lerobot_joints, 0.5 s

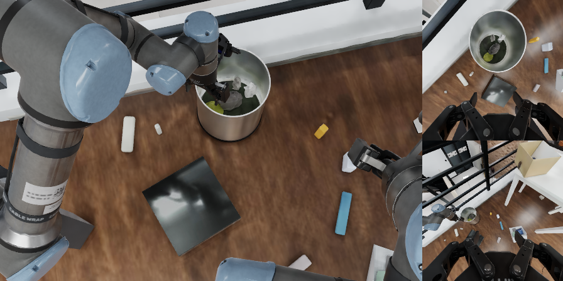R joints -72 -53 -112 -78 81 16, 370 -347 981, 47 -1 -88, -1 -100 1, 87. L joints -97 -132 -110 -34 86 -8, 512 62 420, -12 -6 -99, 2 -100 6, 88. Camera 121 -185 1597, 24 13 -96, 49 -87 0
{"right_j1.pos": -72.2, "right_j2.pos": -53.0, "right_j3.pos": -111.9, "right_j4.pos": -78.2, "right_j5.pos": 80.9, "right_j6.pos": 15.8, "right_grip.pos": 100, "left_j1.pos": -96.9, "left_j2.pos": -132.0, "left_j3.pos": -110.4, "left_j4.pos": -34.2, "left_j5.pos": 85.8, "left_j6.pos": -8.0, "left_grip.pos": 100}

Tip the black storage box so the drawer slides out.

{"right_j1.pos": -72.2, "right_j2.pos": -53.0, "right_j3.pos": -111.9, "right_j4.pos": -78.2, "right_j5.pos": 80.9, "right_j6.pos": 15.8, "right_grip.pos": 100, "left_j1.pos": -103.1, "left_j2.pos": -141.7, "left_j3.pos": -110.2, "left_j4.pos": -28.2, "left_j5.pos": 87.4, "left_j6.pos": -14.2, "left_grip.pos": 100}
